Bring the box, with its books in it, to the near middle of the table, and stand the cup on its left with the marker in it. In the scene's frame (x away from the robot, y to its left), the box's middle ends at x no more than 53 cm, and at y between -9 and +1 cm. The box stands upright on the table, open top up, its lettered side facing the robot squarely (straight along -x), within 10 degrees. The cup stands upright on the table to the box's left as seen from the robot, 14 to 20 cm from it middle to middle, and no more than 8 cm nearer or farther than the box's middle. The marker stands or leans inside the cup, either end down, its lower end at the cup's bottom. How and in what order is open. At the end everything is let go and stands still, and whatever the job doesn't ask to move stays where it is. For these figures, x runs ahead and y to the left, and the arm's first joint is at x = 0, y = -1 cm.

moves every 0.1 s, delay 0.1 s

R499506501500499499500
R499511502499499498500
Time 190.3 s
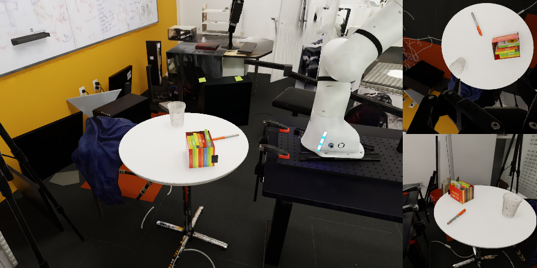C530 R529540500484595528487526404087e658488465

R496525505498497496492
R493536508497495495492
R493533508497495496494
R492537510497494495493
R492539510497493494492
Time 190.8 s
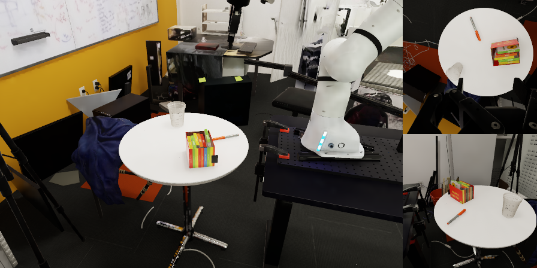C530 R528550501488596525490524403079e655487466

R491543511496492493492
R492535509497494495500
R491536509497494495492
R491538510497493494492
R491543511497492494493
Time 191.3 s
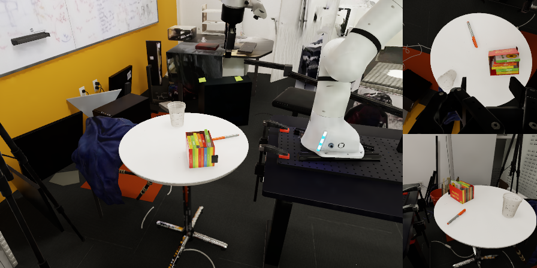C530 R526564504495598521498521402066e648483469

R491535510498493495500
R491537511498494494491
R491539512498493494492
R490543514498493493492
R491536513499494494500
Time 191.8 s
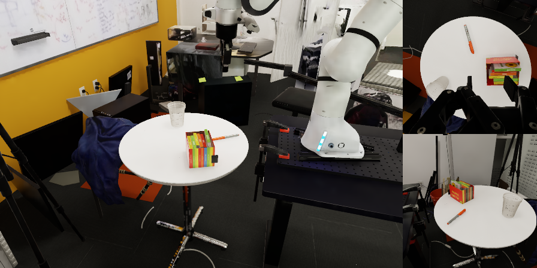C530 R525578506501599516505516401054e638480472

R491537513499494494492
R490539514499493494492
R489542515499493493494
R490535514499494494500
R489536515499494494493
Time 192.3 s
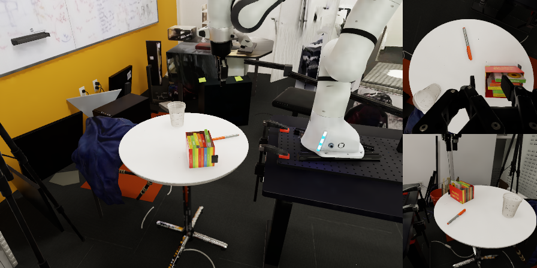C530 R523594509508599514512513402046e624478476

R488538517499494494493
R487542518499493493495
R488534517500494494500
R487537518500494493500
R486539518500494493500
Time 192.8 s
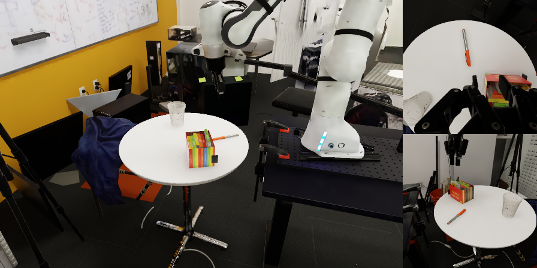C530 R522608512516598512518509402039e609478481

R486543519499494493500
R487536518499495494500
R487538518500494494500
R487540519500494494500
R486544519500493493500
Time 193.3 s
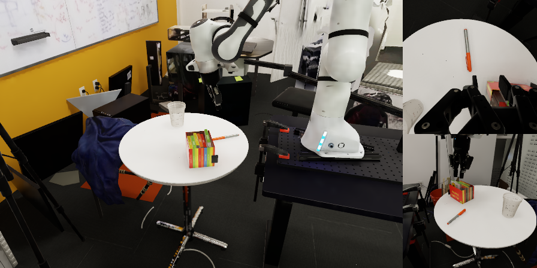C530 R520622515524596511524506403040e594482485

R487537517500494494500
R487539518500495494500
R488540518500495494500
R489540519500495494500
R490535517500495495500
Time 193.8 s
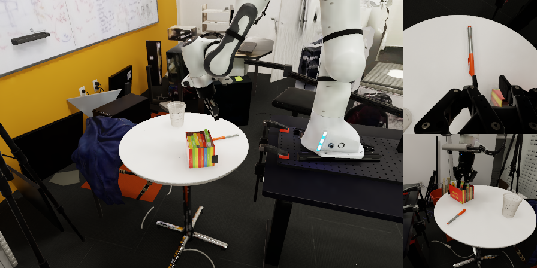C530 R518636518531594512528502404040e580489489

R490532516500495496500
R491526515500496497500
R492522514500496498500
R493518513501497499500
R494514512501497499500
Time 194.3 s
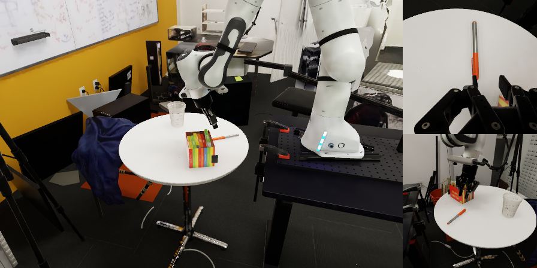C530 R518647520536592512531500405040e570496492

R494512511501497500500
R494508510
R495507510
R496507510
R497508510
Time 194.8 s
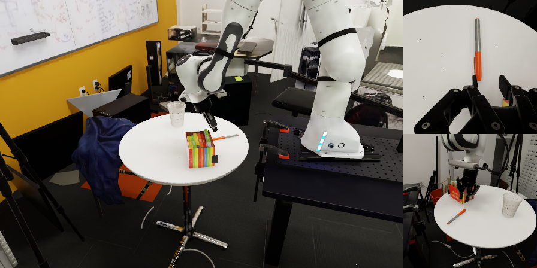C530 R518651521537592512532499405040e567499493

R497507509
R497505509
R496503508
R496501508
R495500508
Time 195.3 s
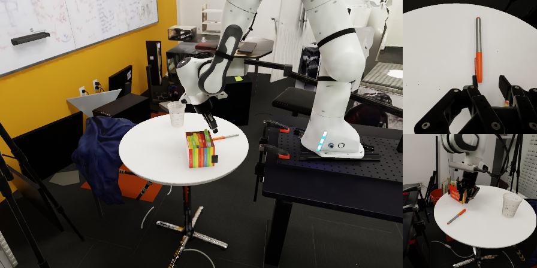C530 R518653521537592512532499405040e566500494

R496500507
R497500506
R497500506
R498500505
R498501504
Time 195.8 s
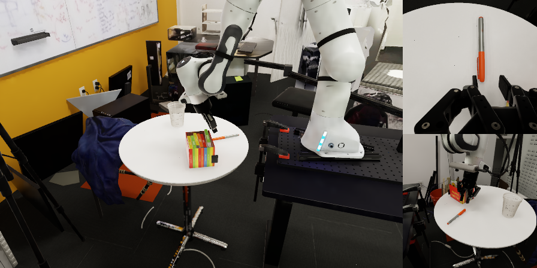C530 R517653523537592513533500406040e566500494

R498501503
R498501503
R498500503
R498500503
R499500503
R499500502
R499500502
R499500502
R499500502
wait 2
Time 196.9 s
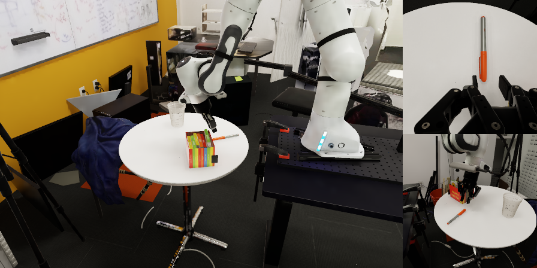C530 R517653523536592513534500406040e566501494

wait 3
R502505500
R505510501
R510521502
R515530503
R517532503
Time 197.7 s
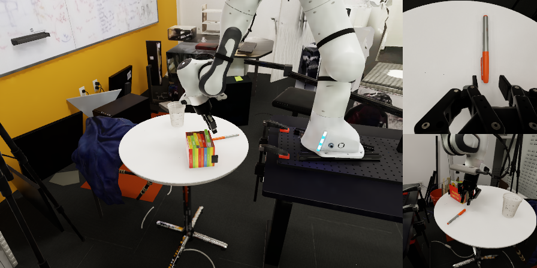C530 R518657524536592514534500406040e564502495

R517530503
R512522501
R508514500
R505507498
R503504498
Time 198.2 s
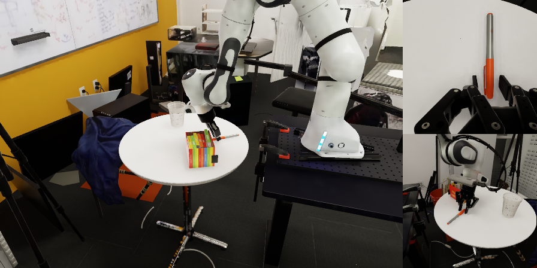C530 R522667526537592513535499406040e560507497

R502503498
R502503499
R502502499
R502503499
R501503499501502500460
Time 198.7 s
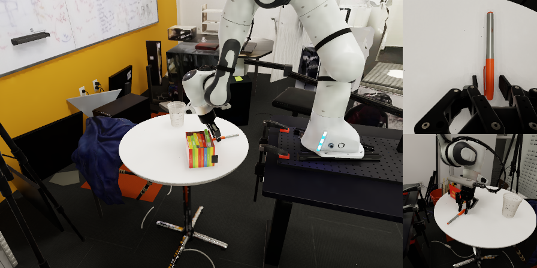C530 R522667526536592513536499407040e560508497

R501503499501502500460
R502503498501502499463
R503503496501502499473
R504504495500502499482
R504504495500502499485
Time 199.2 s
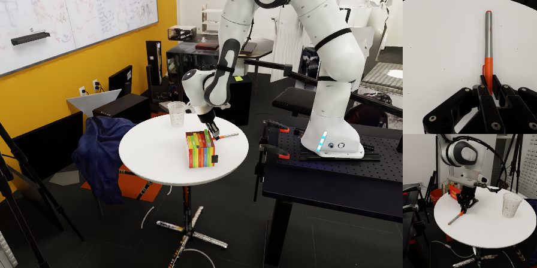C530 R522667527536592514536500407015e560508497

R504504495500502499485
R504504495500502499485
R504504495
R504504495
R504504495
R504504495
R504499495
R504495495
R502484496499501501490
R500474498498500504490
R495458500496497509490
R491444503494494514490
R488432505491492518490
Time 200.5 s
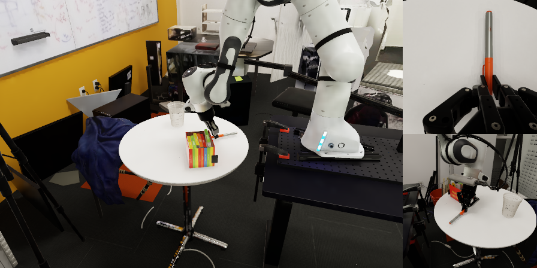C530 R519664527532594513537500407015e563505498

R489425505489490521490
R489423505488489522490
R490423504488489523490
R490425504487488523490
R489427504487488522490
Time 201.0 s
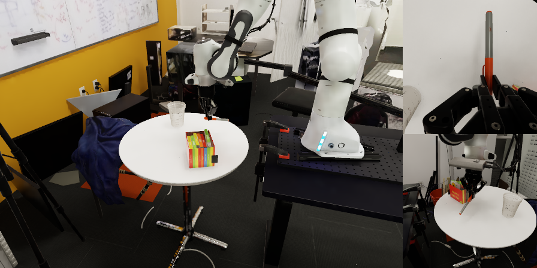C530 R511641532506600502548499412015e580491500

R487431505487487522490
R485435506487487521490
R480445508486487520490
R472452511485486520490
R463464514485487519490
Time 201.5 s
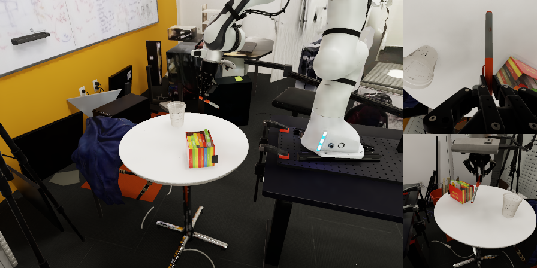C530 R504620537480597484560499420015e594485497

R457474516484487518490
R459484514486489515490
R456490515485490514490
R453492516485490514490
R454492515485490514490
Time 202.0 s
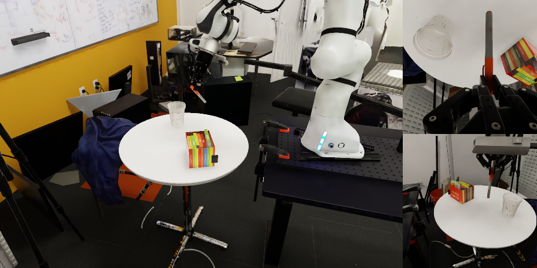C530 R493613544466588467569500428015e592488505

R452490517485490515490
R453489517485490514490
R455488515485491514490
R463488511488493511490
R467488508489494510490
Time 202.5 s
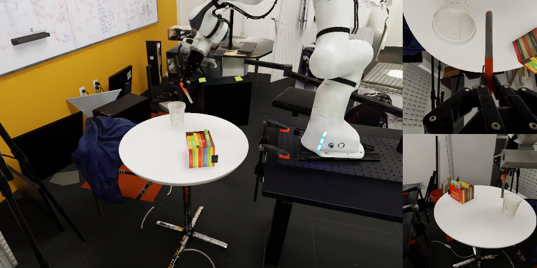C530 R481612551460579452576498435015e586497518

R471487505490494509490
R473485503491495509490
R476485503492495509490
R479485502493496508490
R482485500493496507490
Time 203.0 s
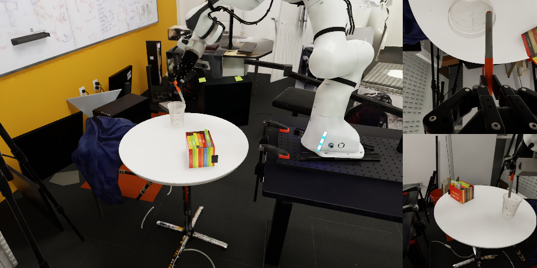C530 R473612556458571444579498438015e582507526

R483485499493496507490
R484485499494496507490
R484485499494496507490
R487486498495497506490
R489486497495497506490
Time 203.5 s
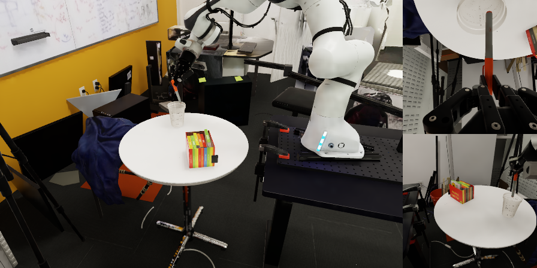C530 R469612558457567440580498440015e580511530

R491486495496497505490
R493486494496497505490
R493485493497498505490
R494485493497498504490
R494485493497498504490
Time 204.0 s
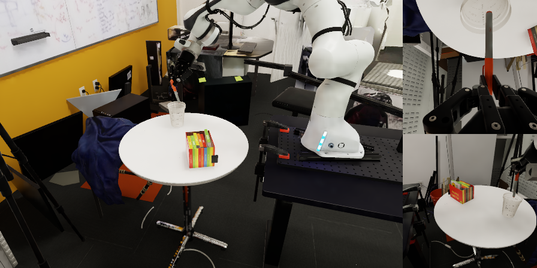C530 R468612558456566439580498441015e580513531

R495486493497498504490
R495486493497498504490
R495486493497498504490
R495486493497498504490
R495486493497498504490
R496488495498498504490
R498491497498499502490
R499495498
R500497499
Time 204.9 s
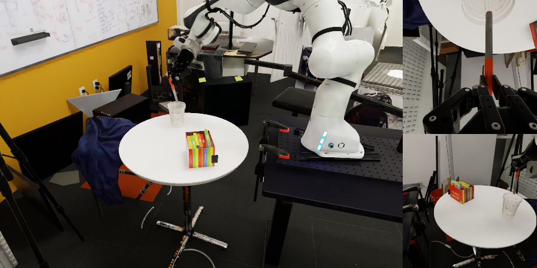C530 R467609557455563437581499442015e580513531

R500498499
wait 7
R500506500
R501512501
R502527502
R502540504
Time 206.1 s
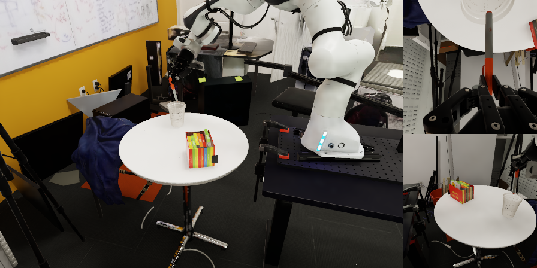C530 R467609557455562436581499442015e580514531

R501538505
R500544508
R499546510503501501490
R498545510504501501490
R498548510504500500490
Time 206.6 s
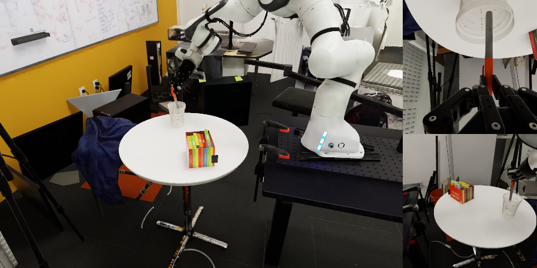C530 R469622556455561434582498443015e578520535

R499550510504500500490
R498545510504500500490
R498540509504500499490
R498529508504500499490
R498521507505500499490
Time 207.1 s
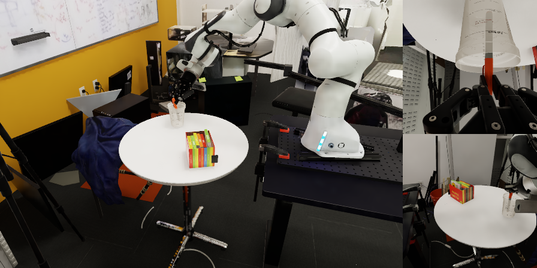C530 R469636557454559434582498442015e576528538

R498514507505500499514
R498510506505500499512
R499509506505500498512
R499509505505499498505
R499509504505499498500
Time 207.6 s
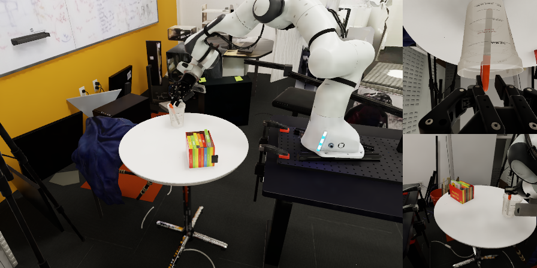C530 R469638558454559434581498442027e576531539

R500510504505499498500
R500510503505499498500
R500510503505499498500
R500510503505499498500
R500510503505499498500
R500510503505499498500
R503507506504499498500
R505502508503499498500
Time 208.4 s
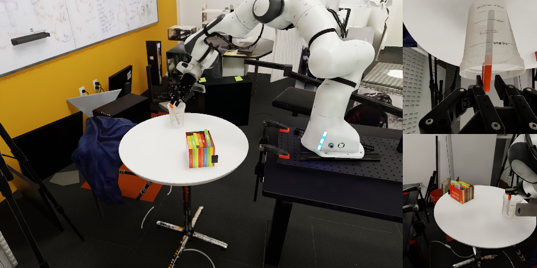C530 R469639559454561435581499442027e575530539

R511492511503499498500
R516484514503498498500
R523479504505495496500
R530473493507492494500
R533475474508489492505
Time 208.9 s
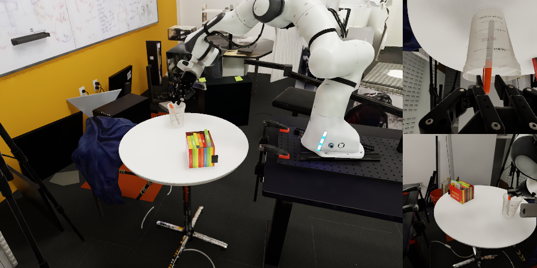C530 R471638563457565438583501444027e575528538

R536479459510487491505
R535484454510488490500
R534489451512488490500
R535492452514488491500
R535493454514489491500
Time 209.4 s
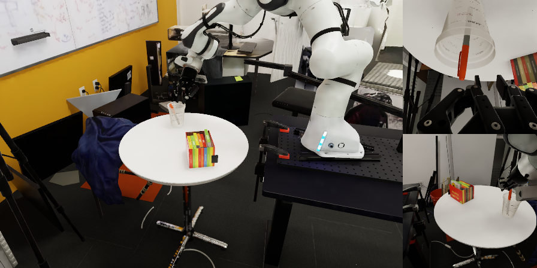C530 R477632551472575440591500458032e576516531

R536493453515489491507
R537492454515489492507
R536492455515490492505
R536491455515490492500
R537491455516490493500
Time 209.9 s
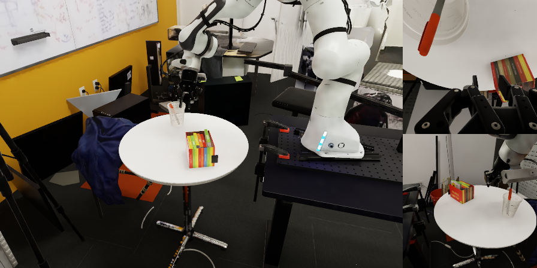C530 R484632534487586450597499474039e576505519

R536491457516491493500
R536491457516491494505
R536491457517491495505
R535491458517491495500
R535491457517491496500
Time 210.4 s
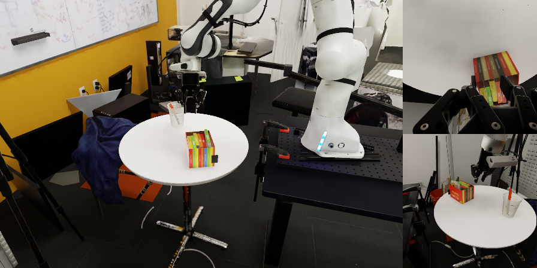C530 R491631517500594465599496490043e578495506

R535491457517491497500
R534491458516492498500
R534493460516492498500
R532495463515493499500
R529496469513494500500
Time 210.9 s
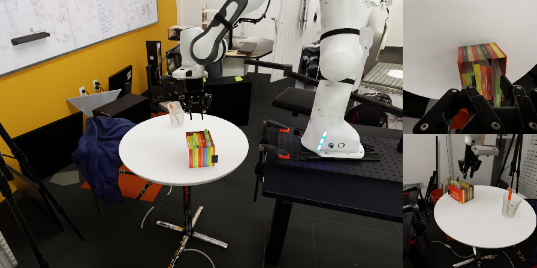C530 R499629501507598484600494504043e583488494

R525497476511496500500
R522499482509497500500
R519501487507499500500
R517502489506499500500
R515502491505500501500
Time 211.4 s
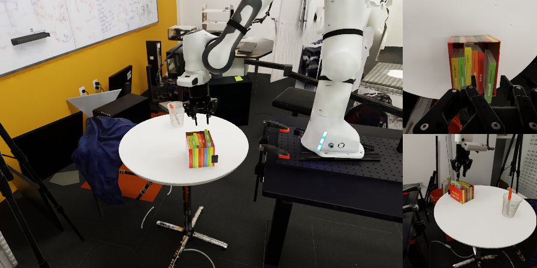C530 R504630492509600495599492512043e586486488

R514501491505500501500
R513500493504501501500
R513501495504501501500
R512503496503502501500
R511504498503502500500
